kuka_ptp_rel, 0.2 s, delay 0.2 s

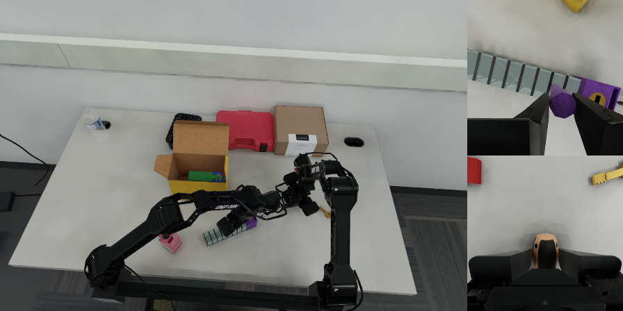R joints 8 144 79 -26 0 -113, 389 -286 29, -1 0 -100, -87 -50 0, 32. L joints -62 146 108 -57 -14 -107, 249 -43 126, 18 18 -97, 70 -72 0, 19. Camera -138 -41 1136, 55 3 -84, 9 -100 2

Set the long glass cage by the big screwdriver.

R: PTP_REL {A1 0.44, A2 -0.19, A3 -0.79, A4 0.64, A5 -0.01, A6 0.54}
R: GRIP(0.0)
L: PTP_REL {A1 0.02, A2 0.01, A3 0.17, A4 -0.13, A5 0.05, A6 -0.10}
L: GRIP(0.0)
